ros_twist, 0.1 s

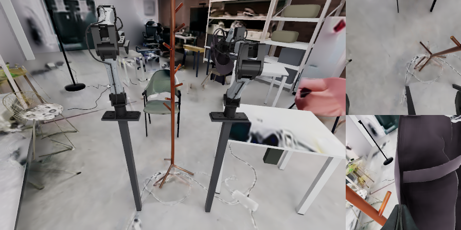R 323 -256 1333, 86 50 -15, 38 -79 -48, 3. L 281 353 1307, 46 0 -89, -2 -100 -1, 98. Camera -796 14 1518, 85 0 -53, 0 -100 1

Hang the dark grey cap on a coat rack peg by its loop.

right_twist: {linear: {x: -0.072, y: 0.152, z: 0.146}, angular: {x: -0.27, y: -0.08, z: 0.58}}
right_gripper: {position: 0.000}
left_twist: {linear: {x: 0.000, y: 0.000, z: 0.000}, angular: {x: 0.00, y: 0.00, z: 0.00}}
left_gripper: {position: 0.098}
